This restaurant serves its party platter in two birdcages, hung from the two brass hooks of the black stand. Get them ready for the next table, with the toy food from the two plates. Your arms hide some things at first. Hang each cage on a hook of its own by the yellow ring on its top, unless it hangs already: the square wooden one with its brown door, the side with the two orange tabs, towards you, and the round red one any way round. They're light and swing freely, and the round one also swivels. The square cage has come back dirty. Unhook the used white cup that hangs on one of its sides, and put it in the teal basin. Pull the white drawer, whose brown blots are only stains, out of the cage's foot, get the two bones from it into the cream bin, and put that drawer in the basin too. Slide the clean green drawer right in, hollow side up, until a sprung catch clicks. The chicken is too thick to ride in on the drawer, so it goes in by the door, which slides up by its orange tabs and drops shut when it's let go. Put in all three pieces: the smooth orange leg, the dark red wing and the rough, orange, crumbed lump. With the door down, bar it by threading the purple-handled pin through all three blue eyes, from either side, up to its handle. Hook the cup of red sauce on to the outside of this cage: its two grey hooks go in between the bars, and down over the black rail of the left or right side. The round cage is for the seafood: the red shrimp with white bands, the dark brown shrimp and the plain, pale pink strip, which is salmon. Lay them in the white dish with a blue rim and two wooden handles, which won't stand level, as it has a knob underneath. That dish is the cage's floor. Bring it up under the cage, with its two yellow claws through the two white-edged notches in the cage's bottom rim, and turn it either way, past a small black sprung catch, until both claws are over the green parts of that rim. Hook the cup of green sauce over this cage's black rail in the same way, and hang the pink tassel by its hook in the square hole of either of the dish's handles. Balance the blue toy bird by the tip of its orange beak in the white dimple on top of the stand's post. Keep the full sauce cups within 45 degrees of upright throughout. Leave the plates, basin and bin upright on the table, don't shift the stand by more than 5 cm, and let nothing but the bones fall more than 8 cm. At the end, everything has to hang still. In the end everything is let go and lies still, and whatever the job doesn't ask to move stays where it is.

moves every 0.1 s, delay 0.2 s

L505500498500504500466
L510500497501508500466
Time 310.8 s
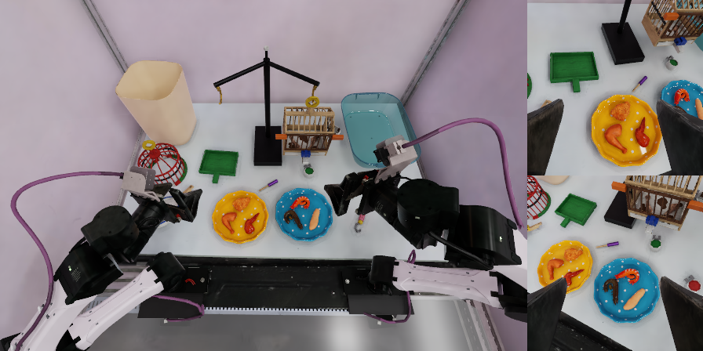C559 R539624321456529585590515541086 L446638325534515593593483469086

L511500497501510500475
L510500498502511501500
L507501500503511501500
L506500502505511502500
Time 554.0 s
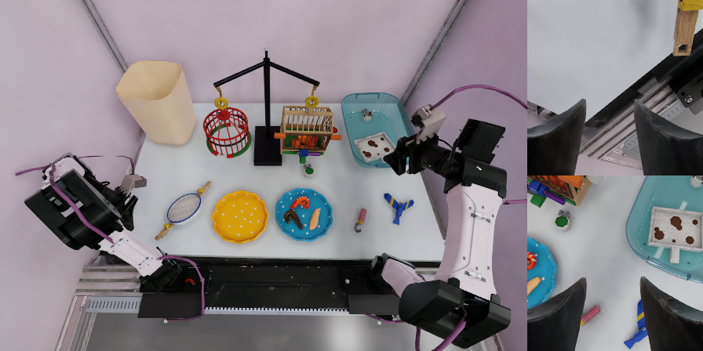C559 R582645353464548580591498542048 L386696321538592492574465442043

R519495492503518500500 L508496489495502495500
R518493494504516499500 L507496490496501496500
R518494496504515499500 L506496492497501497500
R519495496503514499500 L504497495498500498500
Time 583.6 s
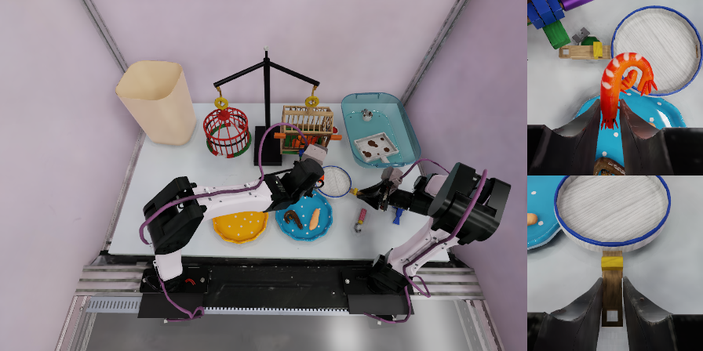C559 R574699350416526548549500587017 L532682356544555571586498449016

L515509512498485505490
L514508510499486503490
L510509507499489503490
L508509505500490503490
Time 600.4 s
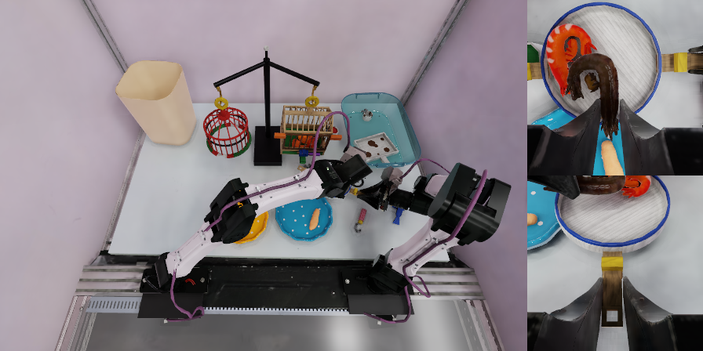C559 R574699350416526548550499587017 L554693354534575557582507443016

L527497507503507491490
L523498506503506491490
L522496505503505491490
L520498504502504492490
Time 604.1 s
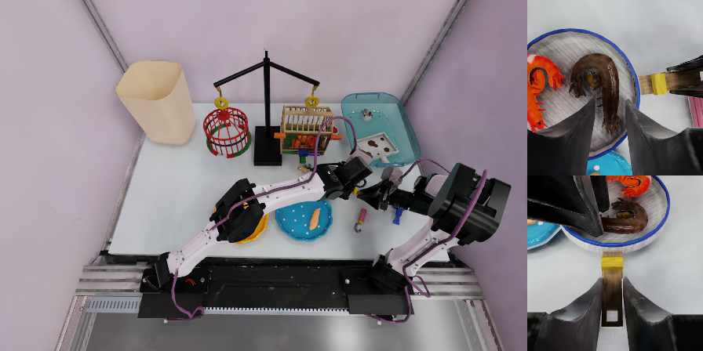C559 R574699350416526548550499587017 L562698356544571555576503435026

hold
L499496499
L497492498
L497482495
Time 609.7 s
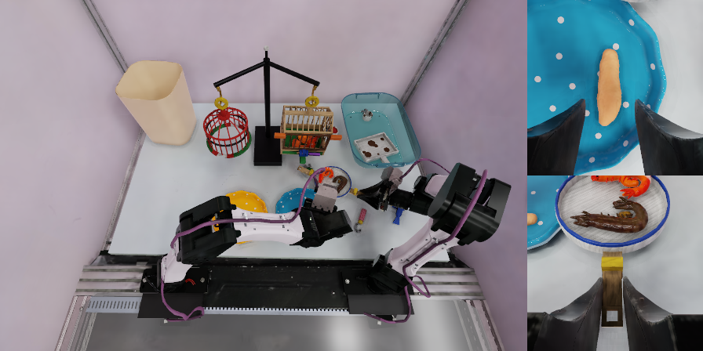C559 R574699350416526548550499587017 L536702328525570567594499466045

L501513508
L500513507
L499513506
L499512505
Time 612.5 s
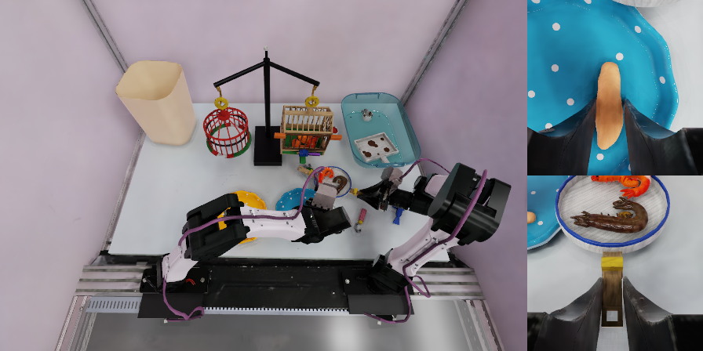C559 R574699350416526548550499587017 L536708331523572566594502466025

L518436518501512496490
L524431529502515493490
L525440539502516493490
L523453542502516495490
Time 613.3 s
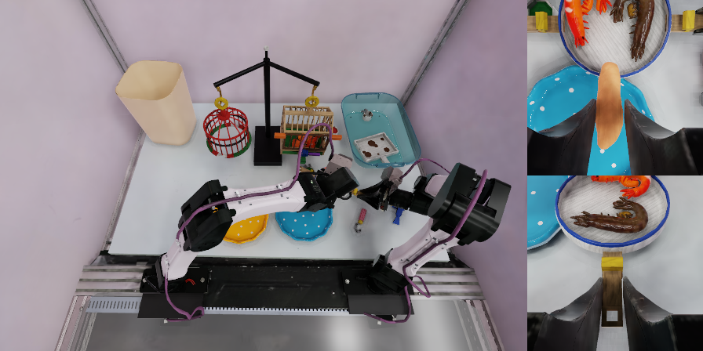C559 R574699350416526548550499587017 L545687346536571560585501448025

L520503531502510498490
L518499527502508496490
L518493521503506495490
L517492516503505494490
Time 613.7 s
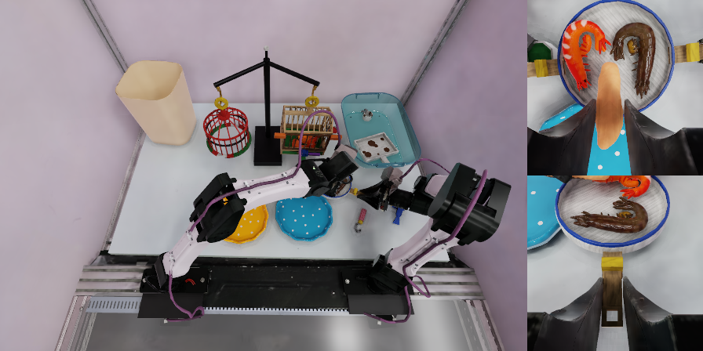C559 R574699350416526548550499587017 L549691355540573556580503440025

L514493512503503494490
L512494509503502494490
L511493509503501494490
L510494509503501493490
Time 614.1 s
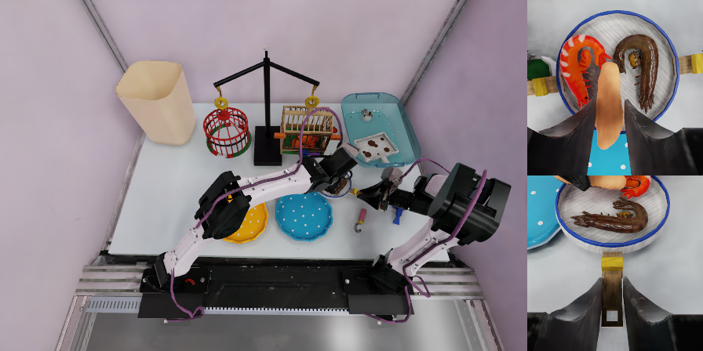C559 R574699350416526548550499587017 L551694358541573554577503437025

L509495508503500494490
L508497508503500494490
L507499507502500495490
L506502507502500496490
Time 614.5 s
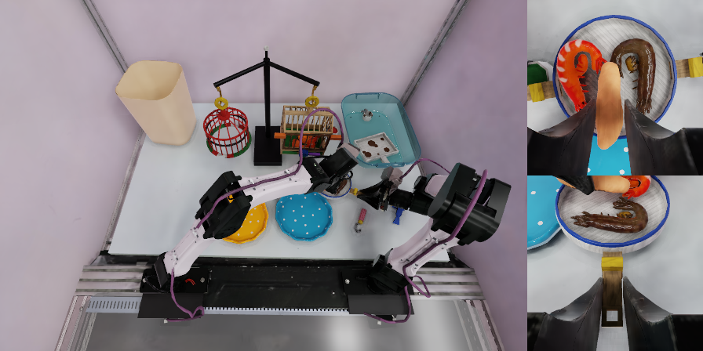C559 R574699350416526548550499587017 L552694359543572554577503436025

L505502506502500496490
L505502506502500496490
L504502506501500496490
L505499506502500496490
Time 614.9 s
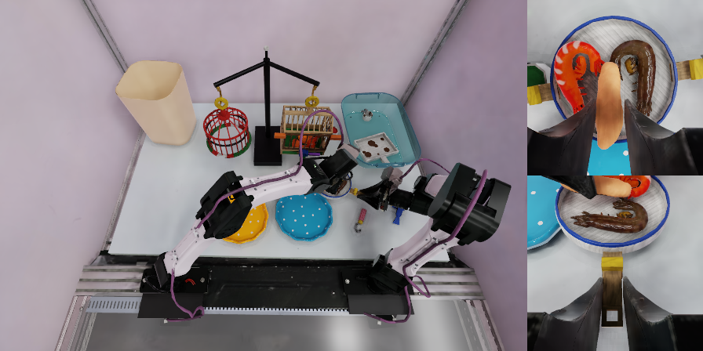C559 R574699350416526548550499587017 L552696359543572554577503436025

L505498506502500496490
L505498506502499496490
L505497506502499496490
L505497506502499496490
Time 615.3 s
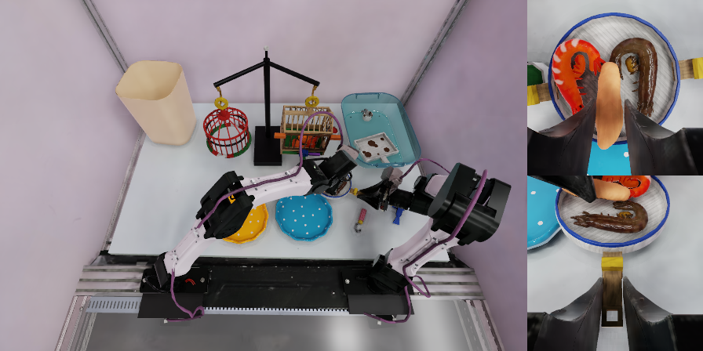C559 R574699350416526548550499587017 L552697359543572554576503436025

L504497506501499496490
L502498505
L501498503
hold
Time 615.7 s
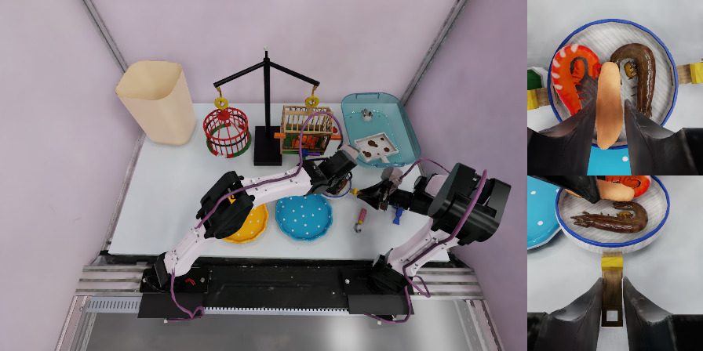C559 R574699350416526548550499587017 L553696360545570555577502436025

hold
L501500498
L500500498
L500500498
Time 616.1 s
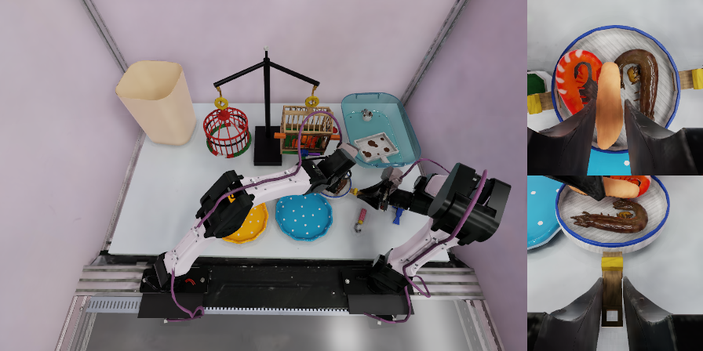C559 R574699350416526548550499587017 L553696361545570556577501436025

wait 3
L500499499500500500514
L500499499500500500511
L500499499500500500510
hold
hold
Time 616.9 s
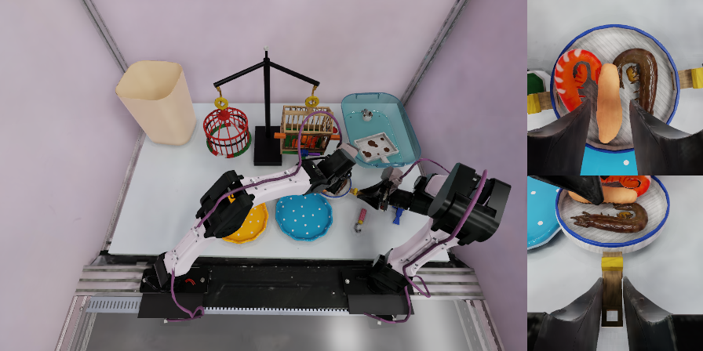C559 R574699350416526548550499587017 L553696361545570555577501436035

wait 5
L498495499
L496491498500500501500
L496481495
L497472493501502500500
R497500505 L491458497
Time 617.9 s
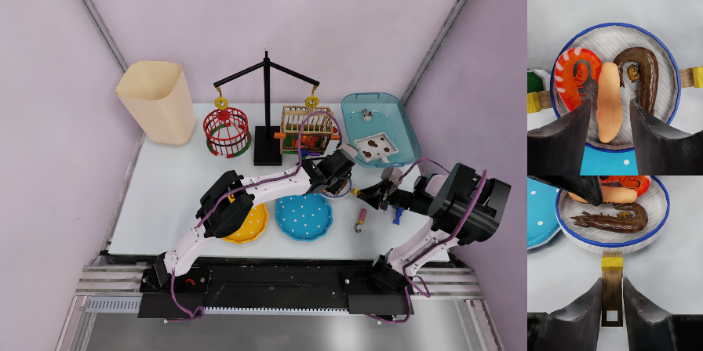C559 R574699350416526548550499587017 L552697361545570555577501436035

R494499510500499500490 L486444501503502496500
R487498515501497500490 L477435504504502494500
R480497518502495500490 L470434505505503493500
R481495516502495500490 L469447507505502495500
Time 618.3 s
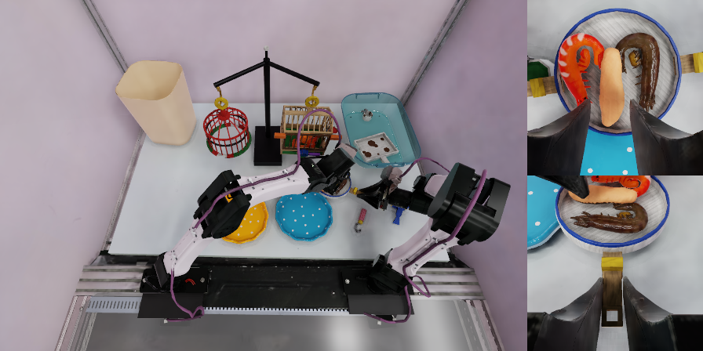C559 R575699350416527548550500587017 L550695359543573554577502436035

R479493516503495500490 L467458510505503496511
R476491516503495500490 L466464509505503497511
R474490516504495500490 L465468508505504497508
R472491514503496501490 L463461510506505495500
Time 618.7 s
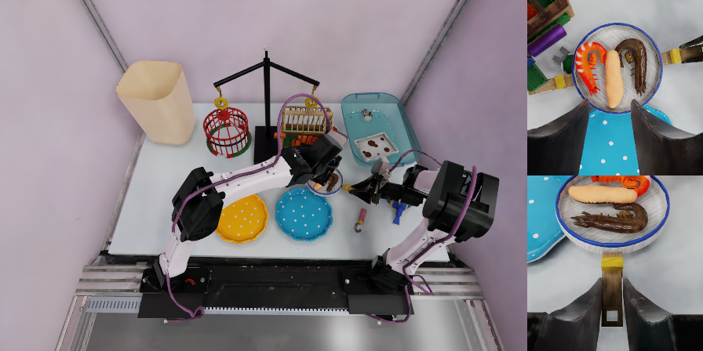C559 R568700354414527542544500590017 L541680360547569556577500436037

R474491513503497501490 L464455511508505492500
R477491513504498501490 L466455511508506491500
R478490514504499500490 L467456510509506491500
R479490514505500500490 L467458510510507491500
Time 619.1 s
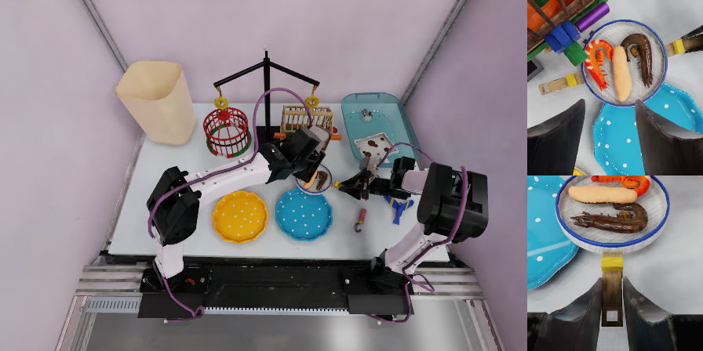C559 R560699357411527536538501593017 L528677361547569555576500435045

R479491514505501499490 L468462509509507491500
R480491515505502498490 L466463509510508491500
R480491517506504497490 L466461509511508490500
R482491519506506497490 L467463508511509490500
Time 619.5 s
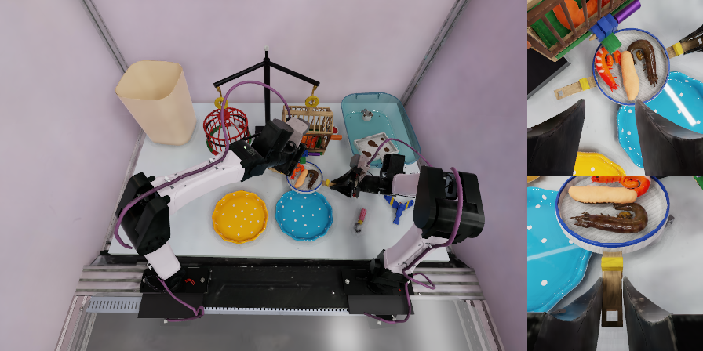C559 R550698358409524532534502594017 L514668364553563557575498433045

R480491520506508497490 L467463507511509489500
R479491521506510497490 L467463507512510489500
R479490522507511497490 L468465505512510489500
R476491523507512497490 L468465504513511489500
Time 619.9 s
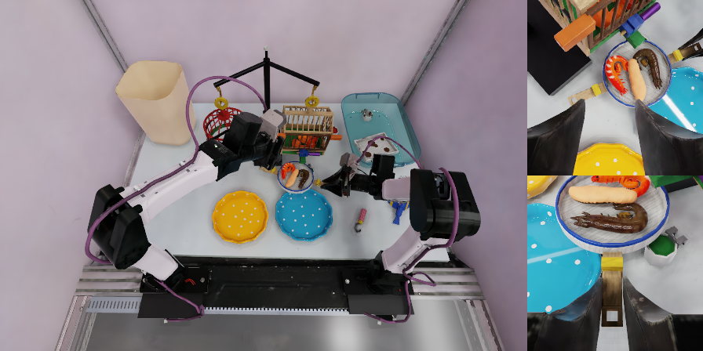C559 R542698359408524531533503594017 L502662366559555559572495431045

R473491524507514498490 L468463503514511489500
R473492524506515499490 L470464503514512490500
R471494523505516499490 L469464504514512490500
R471494524505517500490 L469465504515513489500
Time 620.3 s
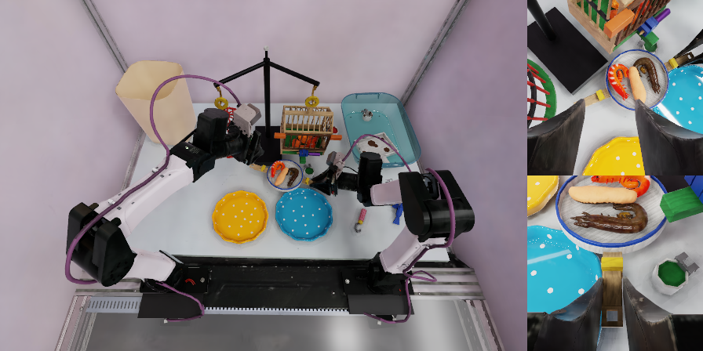C559 R532697360409525533535502594017 L489656369566546560570493429045

R471493526505518500490 L469468503515513490500
R470492527506518501490 L469469505516513490500
R471489529506519501490 L471468508517514491500
R470485532508519501490 L470468510518514491500
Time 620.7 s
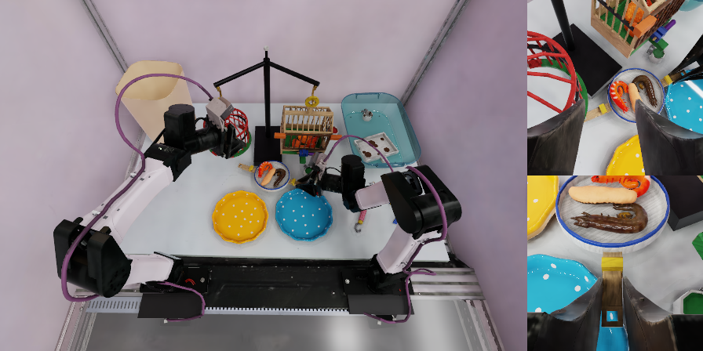C559 R521699360411528537539505592017 L476649372572535560566493425045

R480480534510518502490 L482474506515512494500
R479480536510518502490 L484483511513512495500
R478481536509519503490 L484491518511512495500
R471481537509519503490 L477495526510511495500
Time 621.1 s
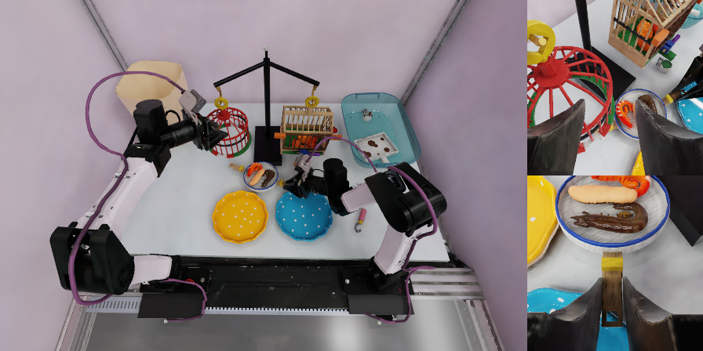C559 R510701360414531541545506589017 L465642376577521560562496422045

R466479542510522503490 L473496532510508496500
R466478547510525502490 L479492531512509496500
R475477549510526503490 L488488525512509497500
R476475550510527503490 L492490519510508498500
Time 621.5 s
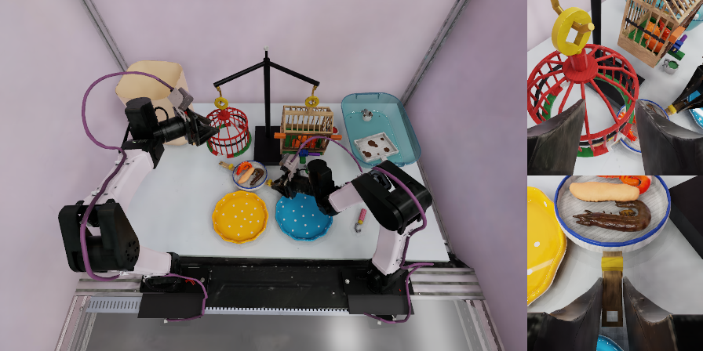C559 R499702361415531543547506588017 L457646384581516557558494419045

R477474547509526504490 L495490515508506499500
R475474541509524504490 L497490511507505500500
R474470535509520505490 L497490508506504500500
R479469530509517506490 L497492506505503500500
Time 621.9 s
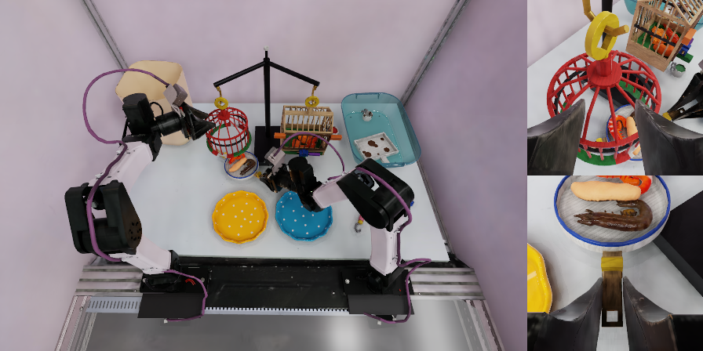C559 R489701369423532556560503580017 L454647389584511554554497416045

R486469529509516507490 L498492504505503500500
R490469528509515507490 L498492504505502500500
R492471525509514507490 L498492503504502500500
R493469522509512507490 L498493503503502500500
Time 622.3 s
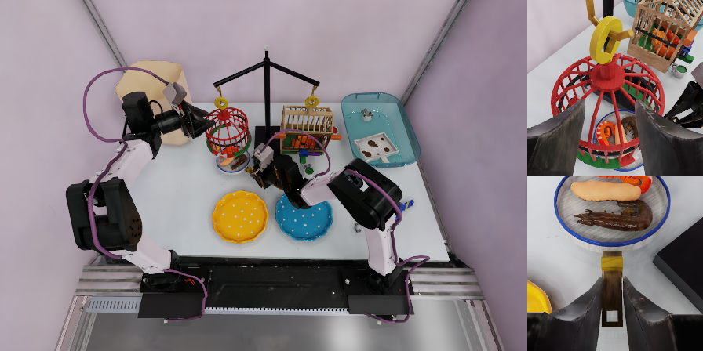C559 R482699373427531561564501576017 L454646390584510553553498415045

R493468521509511508490 L498495503503502500500
R494466521509511508490 L499496502
R493465521510511508490
R494465520510510508490
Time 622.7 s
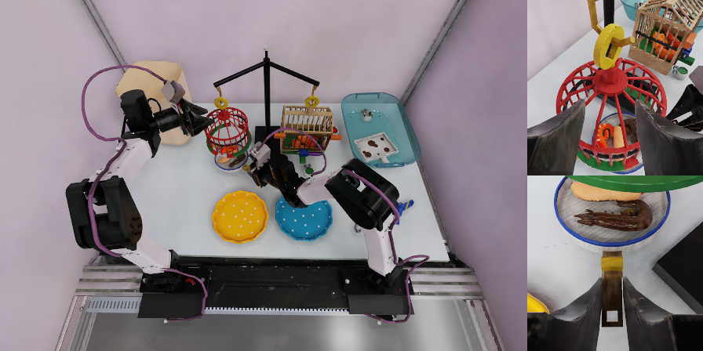C559 R480698374429531563567501575017 L454644391585508552552500415045

R495466519510510508490
R498468518509510508490
R499469518509510508490
R498468518509509508490
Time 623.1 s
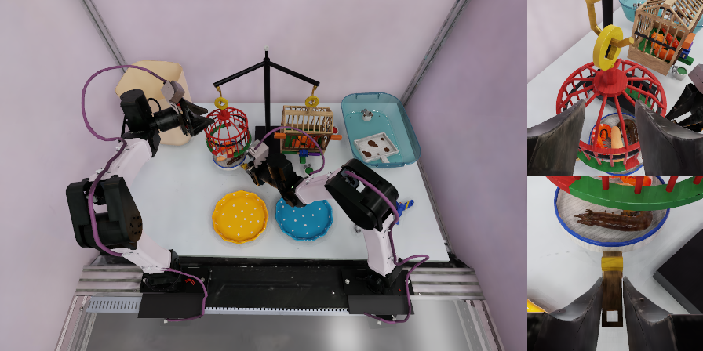C559 R478696375429530564567500574017 L454644391586508551551500414045

R498468518509509508490
R498468518509509508490
R498468518509509509490
R498469517509508508490
R499473514508507507490
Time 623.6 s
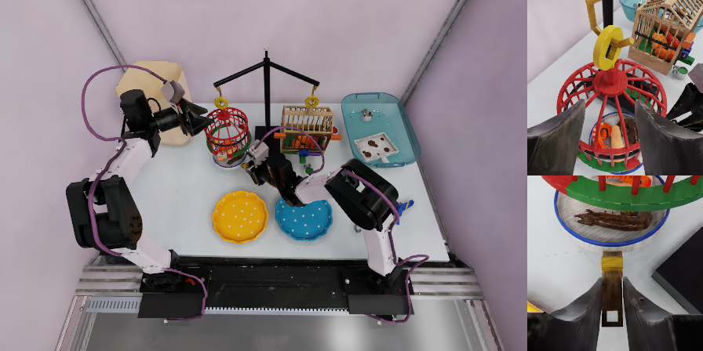C559 R478696375430530565568500573017 L454644391586508551551501414045

R500479511507505506490
R501485507505504504490
R500490504504502503490
R500495501
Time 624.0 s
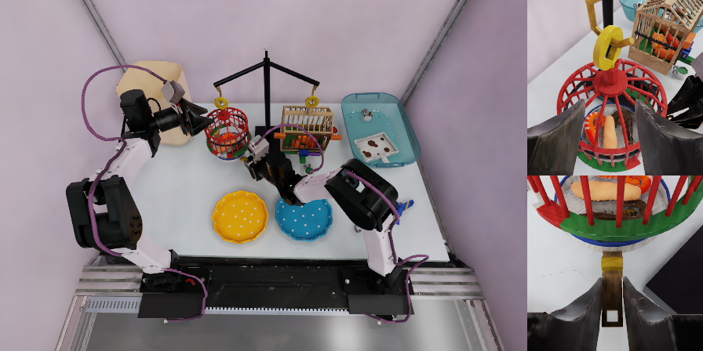C559 R478691379433523570572500569017 L454644391586508551551501414045

R500498499
R500501498
R500503498
R500503498
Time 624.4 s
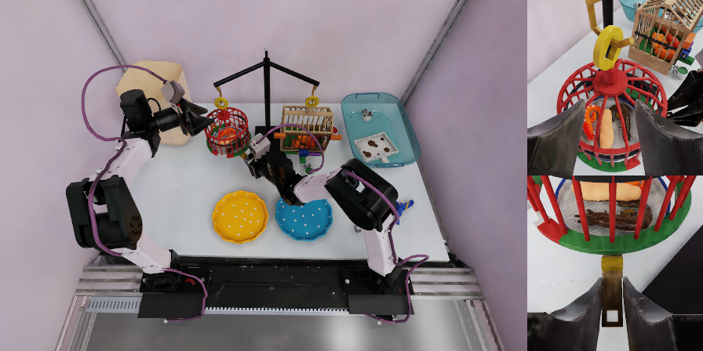C559 R478688380434518573574500568017 L454644391586508551551501414045

R500503498
R500503498
R500503498
R500503498
R501503498
R501503498
R501503498 L505501502
R501503498 L509502503
R501503498 L515503507
R501503499 L519505509
R501502499 L520506510
R501502499 L514505508
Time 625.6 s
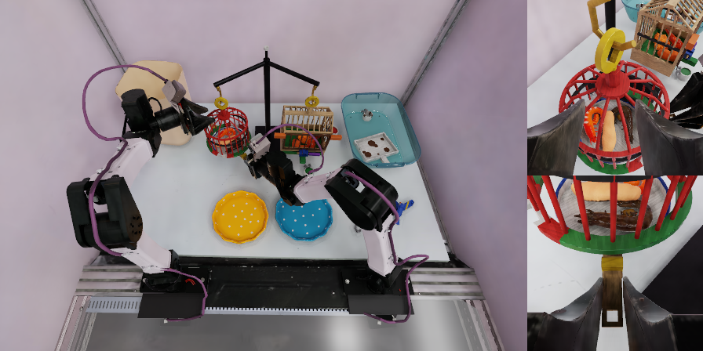C559 R478688380434519572574500568017 L455644392585508552552502414045

L510503507
L509501506
L511501506
L513502506
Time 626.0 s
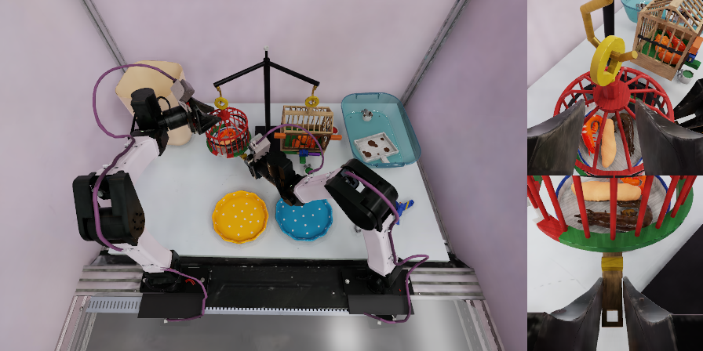C559 R478689380434519572574499568017 L459646394585508552552503414045

L512503505
L510503505
L509502504
L507501503
